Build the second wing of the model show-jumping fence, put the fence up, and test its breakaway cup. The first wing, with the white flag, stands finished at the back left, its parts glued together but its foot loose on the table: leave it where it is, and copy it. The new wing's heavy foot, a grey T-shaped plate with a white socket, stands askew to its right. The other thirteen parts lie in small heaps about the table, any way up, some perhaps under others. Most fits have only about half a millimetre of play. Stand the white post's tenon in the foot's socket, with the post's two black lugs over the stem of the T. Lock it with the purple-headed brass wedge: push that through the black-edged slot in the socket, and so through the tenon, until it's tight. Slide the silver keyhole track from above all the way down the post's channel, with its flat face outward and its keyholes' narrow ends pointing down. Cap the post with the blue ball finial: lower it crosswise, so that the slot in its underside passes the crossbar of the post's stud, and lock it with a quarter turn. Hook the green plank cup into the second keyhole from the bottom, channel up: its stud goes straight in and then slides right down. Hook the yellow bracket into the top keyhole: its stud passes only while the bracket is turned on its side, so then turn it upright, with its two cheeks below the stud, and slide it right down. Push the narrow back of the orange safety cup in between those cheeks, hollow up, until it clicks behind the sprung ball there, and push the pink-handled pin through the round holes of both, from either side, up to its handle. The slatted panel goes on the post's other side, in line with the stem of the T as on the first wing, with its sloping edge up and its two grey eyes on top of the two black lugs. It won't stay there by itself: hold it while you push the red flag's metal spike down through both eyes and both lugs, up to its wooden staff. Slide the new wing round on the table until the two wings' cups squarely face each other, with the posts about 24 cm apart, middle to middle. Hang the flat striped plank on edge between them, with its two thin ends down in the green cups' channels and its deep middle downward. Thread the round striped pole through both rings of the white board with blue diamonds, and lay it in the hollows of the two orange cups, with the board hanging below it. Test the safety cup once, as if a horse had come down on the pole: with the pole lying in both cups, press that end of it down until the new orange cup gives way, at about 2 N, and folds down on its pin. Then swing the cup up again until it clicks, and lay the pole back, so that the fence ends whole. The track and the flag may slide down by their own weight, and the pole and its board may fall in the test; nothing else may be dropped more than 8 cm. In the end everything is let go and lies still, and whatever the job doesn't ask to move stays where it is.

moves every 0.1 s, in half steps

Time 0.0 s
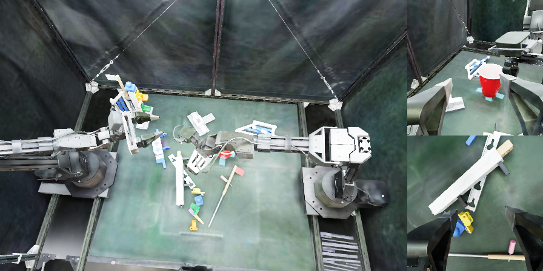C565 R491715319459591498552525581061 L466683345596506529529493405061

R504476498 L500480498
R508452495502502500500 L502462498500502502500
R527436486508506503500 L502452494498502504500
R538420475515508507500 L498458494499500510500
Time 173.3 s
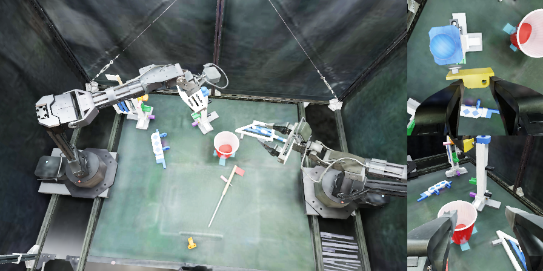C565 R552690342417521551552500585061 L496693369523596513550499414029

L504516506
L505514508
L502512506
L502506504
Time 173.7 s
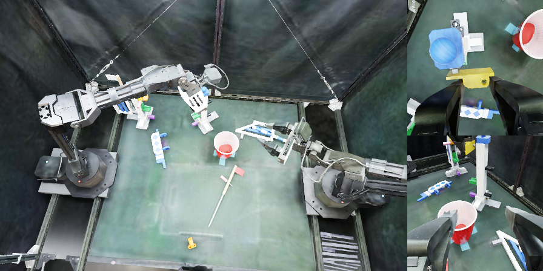C565 R552690342417521551552500585061 L496694370522597513550500414029

L500504502
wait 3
L500502502
L502504502
L500504504
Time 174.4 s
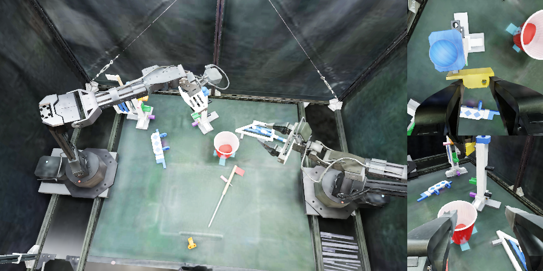C565 R552690342417521551552500585061 L496695370522597513550500414029

hold
L502496500
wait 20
L502498502
L502498502
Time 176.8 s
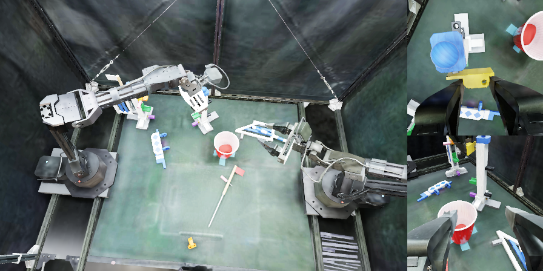C565 R552690342417521551552500585061 L497695370522597513550500414029

L504500504
L506500504
L506502504
L506500504
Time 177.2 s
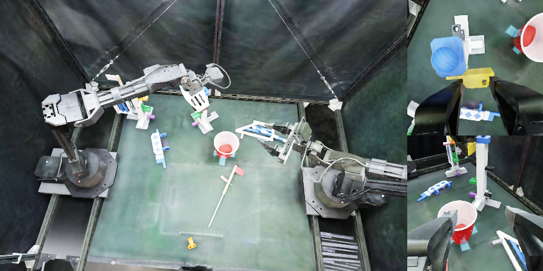C565 R552690342417521551552500585061 L498695371522597513550500414029

L504502504
L504500506
L504500506
L506502506
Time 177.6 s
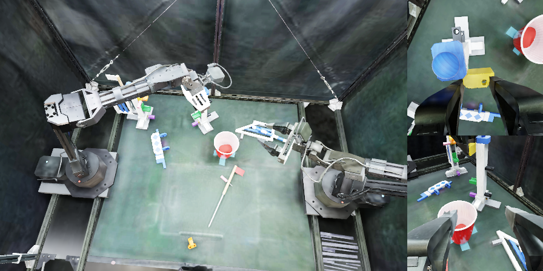C565 R552690342417521551552500585061 L499695371522597513550500413029

L504504506
L502500504
L500502504
hold
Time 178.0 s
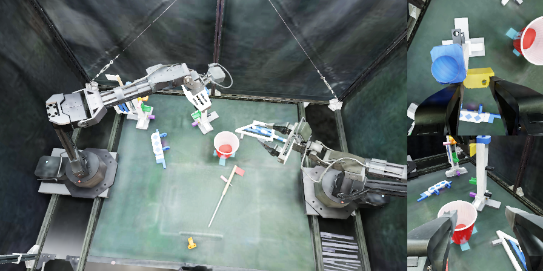C565 R552690342417521551552500585061 L499695372522597513550500413029

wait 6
L500504502511500507490
L500504502523500514490
L502506498529500518490
L502506498533500520490
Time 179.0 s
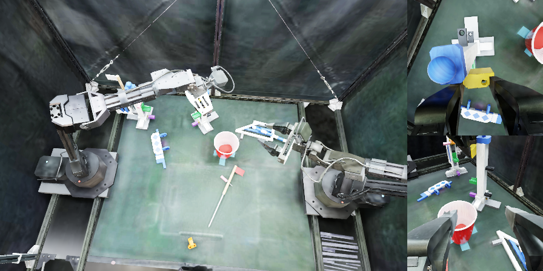C565 R552690342417521551552500585061 L499696373514596525550515414029

L500504502533500520490
L500504502533502520490
L498504504533502520490
L500504502535500520490
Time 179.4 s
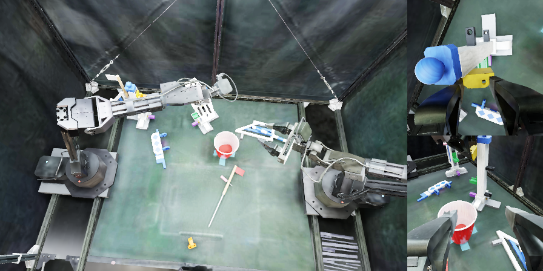C565 R552690342417521551552500585061 L498697374503590543546537419029

L500504502535500520490
L498502500535500520490
L498504502535502520490
L496504504535502520490
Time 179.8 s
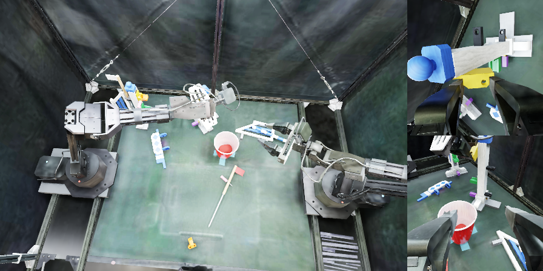C565 R552690342417521551552500585061 L498698375493580560541557429029

L494506502536500522490
L494504504536500522490
L492506503536500522490
L494506504536500522490
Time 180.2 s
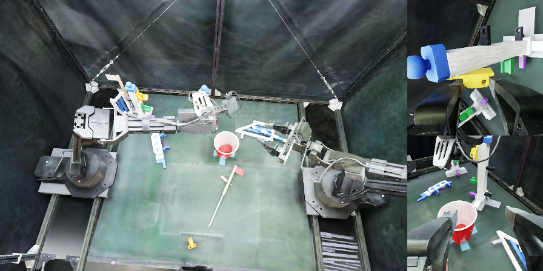C565 R552690342417521551552500585061 L497698376485565574532574441029

L494502504535500520490
L494502504538502521490
L492502505538502521490
L494500504537500519490
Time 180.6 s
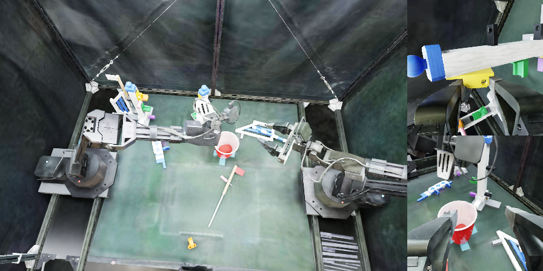C565 R552690342417521551552500585061 L497699377478547586522588458029

L494498504537500519490
L496498502537502519490
L494498504535502520490
L494496504537502519490
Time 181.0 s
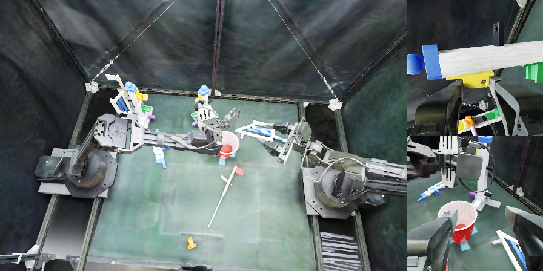C565 R552690342417521551552500585061 L496698379474526593512596476029

L494494504537502519490
L494494504537502519490
L494494504531502516490
L496494502525502512490
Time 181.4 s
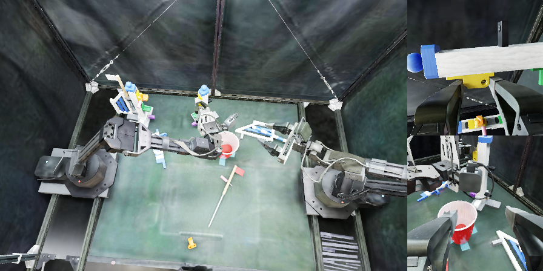C565 R552690342417521551552500585061 L495698380472506596501600494029

L498494498517502507490
L498496498510502503490
L496496498506500500490
L498496498
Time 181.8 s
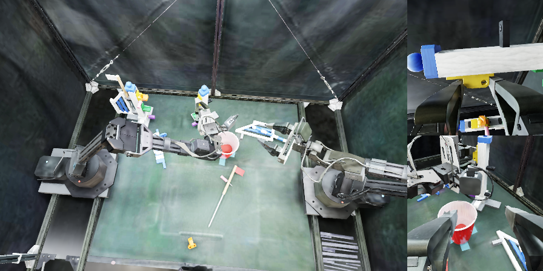C565 R552690342417521551552500585061 L495698380472502596499600498029

L498496498
hold
hold
hold
L498496500
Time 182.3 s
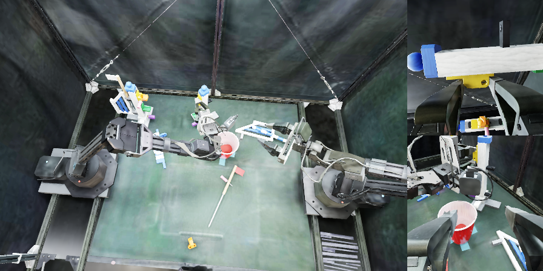C565 R552690342417521551552500585061 L495698380473501596499600499029

hold
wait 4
L500496498
L500502500498498500490
L498506502496494498490
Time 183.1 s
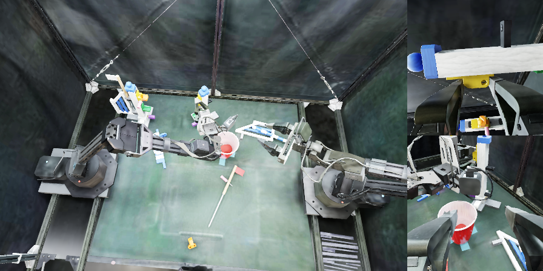C565 R552690342417521551552500585061 L495698380472500596499600499029

L498512504496494498490
L500514502
L500518504
L500520502
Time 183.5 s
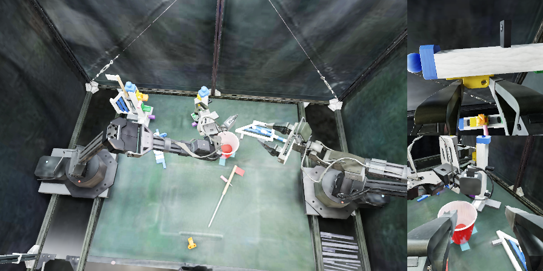C565 R552690342417521551552500585061 L494698380471501596500600499029

L500522504
L500522504
L498522504
L500520504
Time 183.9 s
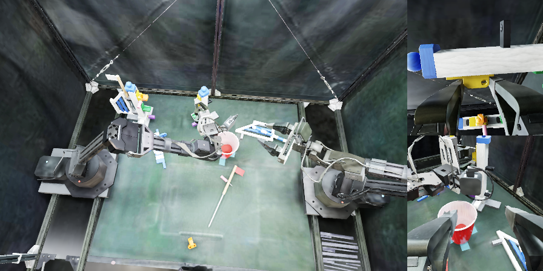C565 R552690342417521551552500585061 L494698380471500596501600500029

L498520504
L500520504
L500520504
L498518504
L500520504
L498518504
L498518504
L498518504
L498518504
L500520504
L498520504
L498512502
L498506500
L500502502
L500498502
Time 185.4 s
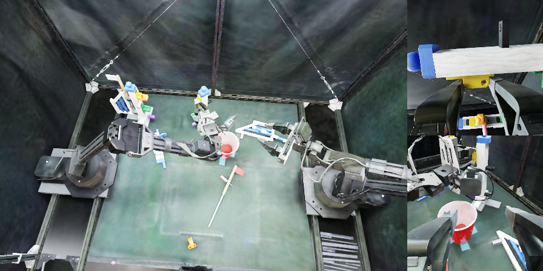C565 R552690342417521551552500585061 L494699380471501596500600499029

L500502500
L500504502
L500506500
L500510502
L500512500
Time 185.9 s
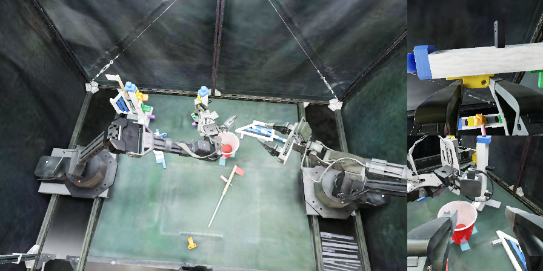C565 R552690342417521551552500585061 L494700380471502596500600498029

L500512500
L500512500
L502512500
L500510500
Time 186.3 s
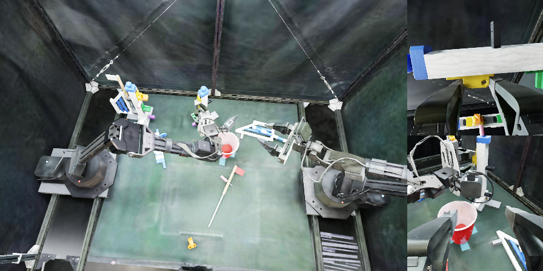C565 R552690342417521551552500585061 L494701380470502596500600498029

L500508502
L500508502
L500508502
L500508500
L500508502
L500508502
L500508500
L500506500
L500506502
L498506502
L498506502
L500506502
L500504500
L500504502
L500504502
L500506500
L498506502
L498504502500498502514
L498504502500498500514
L500506502498498502512
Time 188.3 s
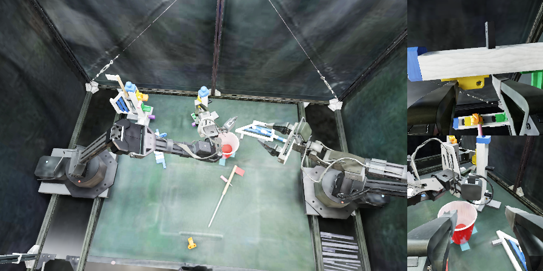C565 R552690342417521551552500585061 L494702380470502595499600498041

L500496500
L500496500
L500496500
L500494502
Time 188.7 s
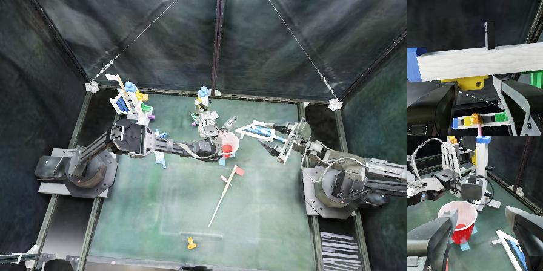C565 R552690342417521551552500585061 L494702380470502595499600498042

L502496494
L503496488
L506494477
L510494467
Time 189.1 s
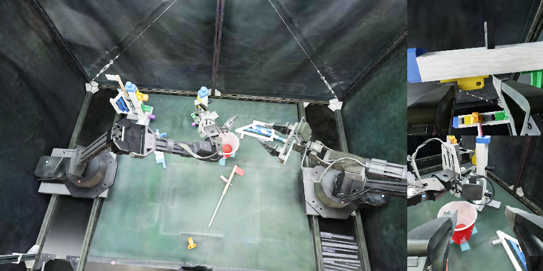C565 R552690342417521551552500585061 L494702379468502595499600497042

L513496459
L517494453
L525470450504504500500
L529444450504504500500
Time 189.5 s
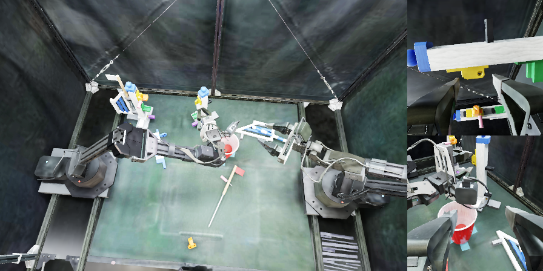C565 R552690342417521551552500585061 L497700374468502595498600497042

L529440456504506498500
L525432454506506498518
L523422450506504498518
L522408448506504496510
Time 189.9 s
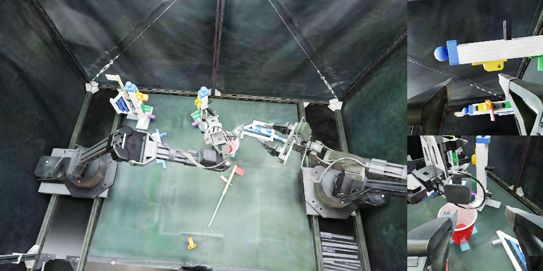C565 R552690342417521551552500585061 L501692368469500595496600499059

L515426457504504494500
L509424455501504492500
L505414454501504492500
L504400448501506492500
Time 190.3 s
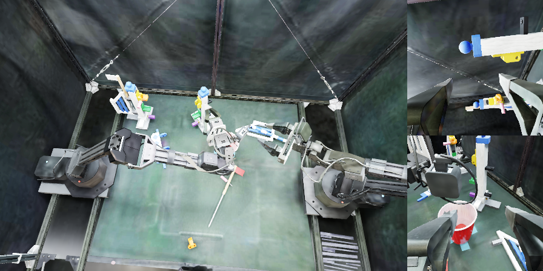C565 R552690342417521551552500585061 L503683362470499595495600499059

L503420456501506492500
R504490498 L495420456499510490500
R510480493498500498500 L487416455495516488500
R509474489 L480406451495518488500
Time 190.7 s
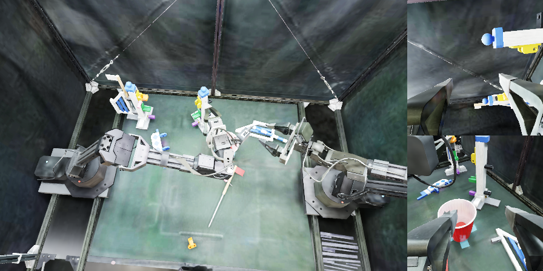C565 R553689341417523551553500585061 L502672356475502597499600498059

R479466481486494499470 L473436460491526489500
R446460474474488498470 L464466474487530489500
R446466478476490498482 L467480486489526491500
R440470476474490496500 L461500491487522491500
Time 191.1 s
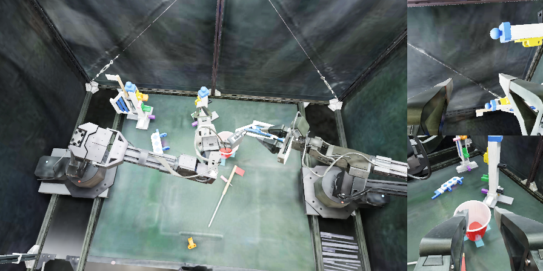C565 R547685337415531544549510587032 L498667353489510599502600490059

R432472475472488496500 L453520493485522489500
R438476474476490496500 L457520493487520491500
R436474472475490494500 L454530495485520489500
R432476469471490492500 L446540500483520489500
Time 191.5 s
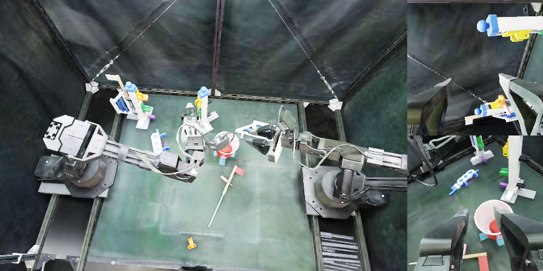C565 R536682333415541532544523587032 L490673354500519598506598481059

R438476470475492492500 L448540500485518489500
R435478466477492492500 L450538506485518485500
R429480463475490490500 L453542511482518479500
R437480466479490489500 L459536513484516479500
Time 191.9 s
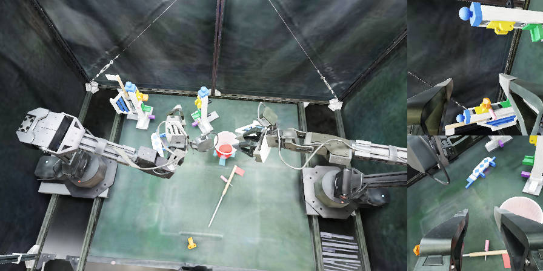C565 R524681327417552521542534584032 L482680356512529595514594470059

R437482462477494490500 L465530519484516479500
R433484459475494488500 L470528524486514477500
R439484458479494489500 L475522522488514479500
R441488456477494488500 L481516521488514479500
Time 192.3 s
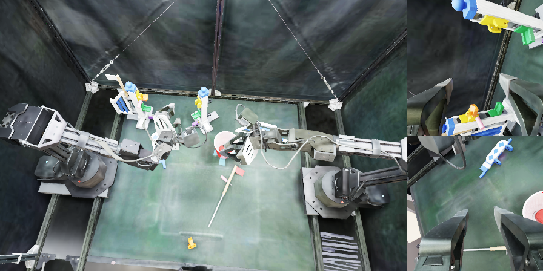C565 R514682321422561510543543579032 L477684360525535590524588459059

R436488452477496486500 L485512521488516477500
R443488456479496485500 L489512519490514479500
R444490452481498485500 L493508517490514479500
R444494448479500483500 L497504514490516477500
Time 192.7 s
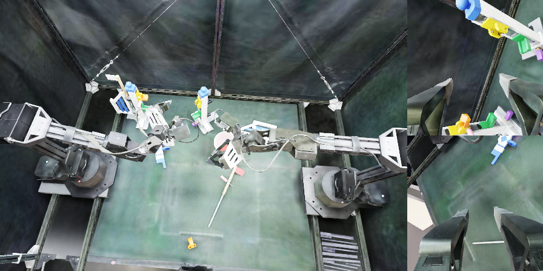C565 R504684313429571500549549572032 L476685363537537585533581451059

R450494451483498483500 L497504512492516478500
R452498445483498481500 L499500510492518478500
R450498443483502481500 L503494510492518478500
R454496443485500483500 L505494508493518480500
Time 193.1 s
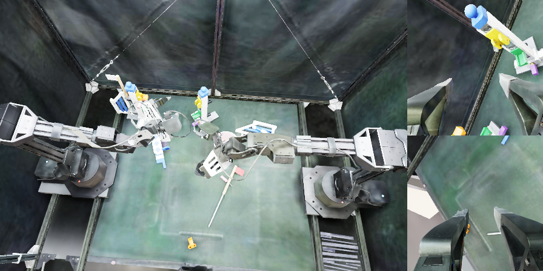C565 R495688304440579491557550566032 L476683365551535579540572443059

R458500441487502483500 L502492506493520480500
R460504441486504479500 L504488504493522480500
R466504442489502481500 L502488502495520482500
R470506438491504481500 L502486500495522484500
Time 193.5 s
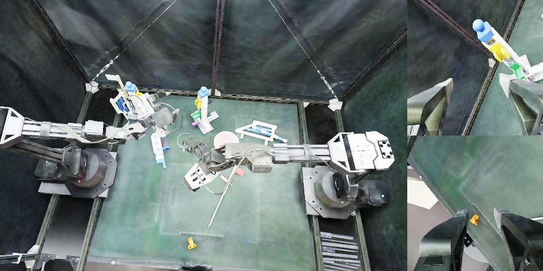C565 R489694294452587485566546559032 L477679367564530571542563435059

R471510436490506479500 L502484498495524484500
R474506440493506480500 L502484496495524486500
R481510437494506478500 L498488494495524490500
R483512435494508478500 L493488490498524494500
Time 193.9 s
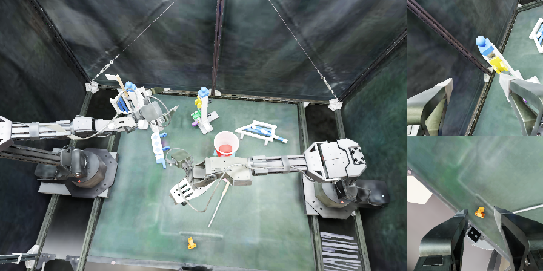C565 R485701283467593483576537553032 L477673366576525560539557427059

R487510437495508480500 L491490491498524496500
R493514436499508480500 L487496489498522502500
R497516436499508480500 L483504489499522508500
R500518438501508480500 L483508489497520508500
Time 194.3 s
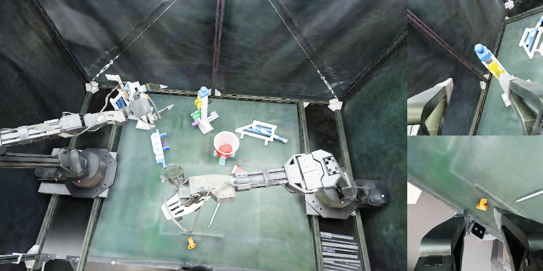C565 R483710272481597483585525547032 L474669365584524549530556422059

R506518439503510480500 L479514491495516510500
R510520439505510482500 L475522494493514515500
R514522439505510482500 L473526494491514519500
R516526443505510484500 L468528496492512523500
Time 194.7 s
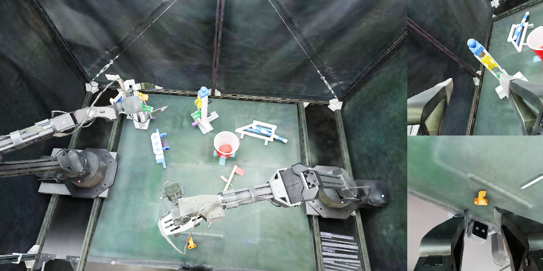C565 R486720262496599486591510541032 L469670364586531541519555418059

R516530447505510486500 L468528500490510523500
R517532451505508488500 L468524502489508521500
R510510469504506494500 L482516503491504515500
R505510480 L470520504485502519500
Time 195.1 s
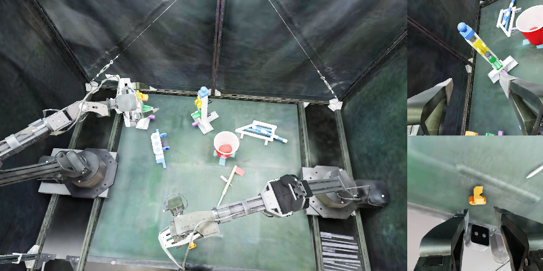C565 R489731255505599489593499537032 L463674364583542535509552415059

R501520492 L456524505480502525500
R502512496 L441522514472500530500
R502488496 L437520515468498532500
R500468496 L443506516464498529500
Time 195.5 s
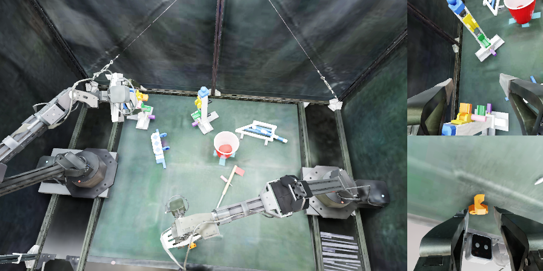C565 R489737255505599489593499536032 L452676365574561528502541409059

R500464498 L449496520462500527500
R500462496 L464472533457504517500
R500462496 L477454540457508509500
R496460496 L492462531470506500500
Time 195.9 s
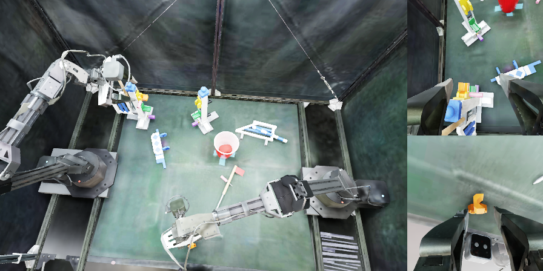C565 R489736254505599489593500537032 L444671371567573513497519402059

R498466496 L506460534477512492500
R498478498 L517452543479516487500
R498490500 L516444553477518484500
L508444560479522481500
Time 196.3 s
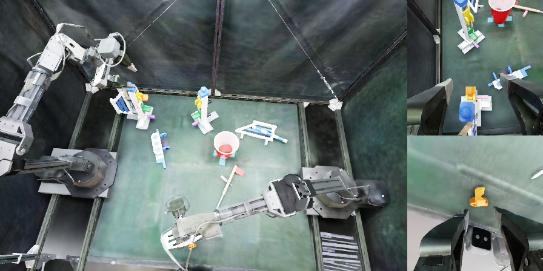C565 R489733254503599489593502537032 L445662378571570498490508401059

L502446562482524477500
L498452558484522477500
L494472559488522477500
L492492555490522479500
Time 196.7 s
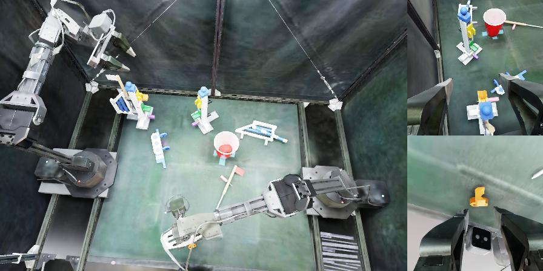C565 R489733254503599489593502537032 L443656388577561484478501402059

L493500549492520478500
L496502534495514484500
L505508518497510488500
L513514507499506492500
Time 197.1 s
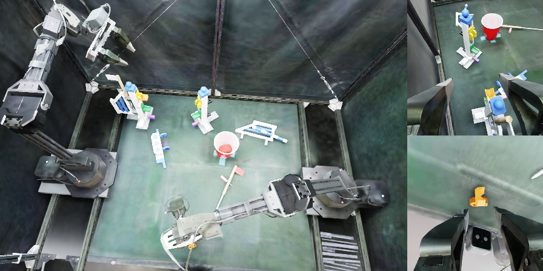C565 R489733254503599489593502537032 L442657394580556477472501404059

L514518501498504494500
L516520499498502494500
L514522497498504496500
L516522497498504496500
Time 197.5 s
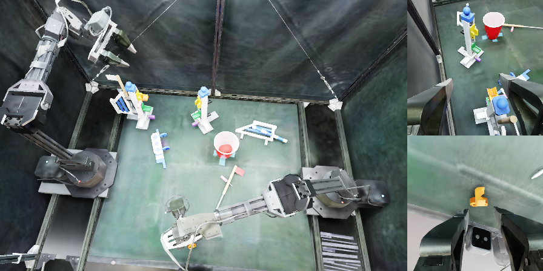C565 R489733254503599489593502537032 L442660395580555478473501404059

L514520497
L516520495496504496500
L516516495496504496500
L516512495496504496500
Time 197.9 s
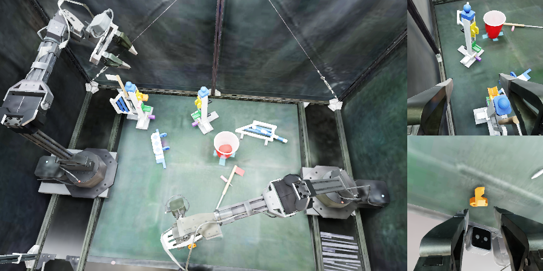C565 R489733254503599489593502537032 L442662395580555478473501404059

L514508495498504496500
L514506493498506496500
L514506493498506496500
L514506493498504496500
